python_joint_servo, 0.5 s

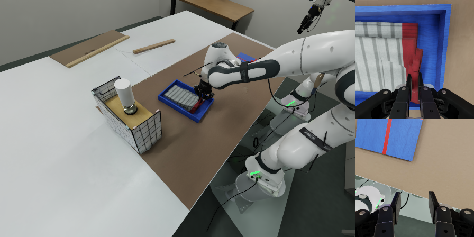R joints -17 -35 -10 -125 -6 90 -45, 311 -571 328, 0 0 -100, 34 -94 0, 40. L joints -10 -1 7 -130 2 128 81, 509 381 83, -1 0 -100, -99 -12 1, 12. Camera 264 981 717, 32 -49 -81, -74 -66 11
right.servo_j([-0.294, -0.607, -0.181, -2.180, -0.100, 1.569, -0.787])
right.gripper.move(0.040)
left.servo_j([-0.183, -0.024, 0.127, -2.277, 0.028, 2.240, 1.411])
left.gripper.move(0.012)

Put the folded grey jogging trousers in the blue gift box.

left.servo_j([-0.179, -0.049, 0.130, -2.370, 0.031, 2.314, 1.392])
left.gripper.move(0.000)
